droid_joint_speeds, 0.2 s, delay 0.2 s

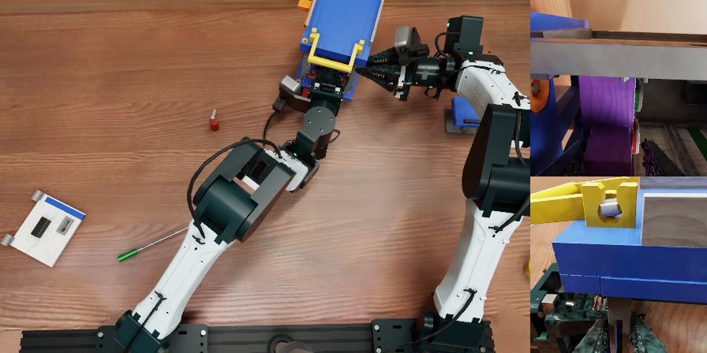R joints -8 133 97 -27 -81 -64, 500 -160 142, 22 96 -15, 97 -22 1, 12. L joints -40 150 85 65 -24 -90, 531 -106 82, 96 -27 0, 0 0 100, 29. Camera 18 46 899, 33 -1 -95, -3 -100 0

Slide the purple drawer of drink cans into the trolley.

[0.00, -0.01, -0.01, 0.00, 0.00, -0.01, 1.00, -0.03, -0.11, -0.23, 0.13, -0.04, -0.01, 0.67]
